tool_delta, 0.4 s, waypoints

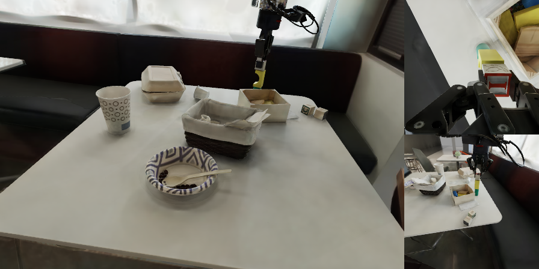R 219 214 845, -1 100 0, -48 -1 -87, 30. Camera 358, 3 52 85, 100 -5 0

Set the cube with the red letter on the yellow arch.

R503499499501501499470
